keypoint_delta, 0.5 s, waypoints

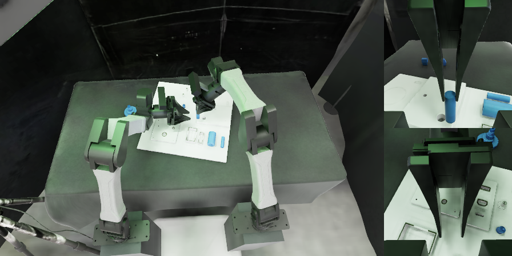R 13 784 550, -69 71 -11, -14 1 99, 13. L -37 812 545, 98 14 15, 15 1 -99, 29. Camera 889, -2 86 51, 100 2 0

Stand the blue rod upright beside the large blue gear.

R500499500498501505500501492 L540503503499500504501500496
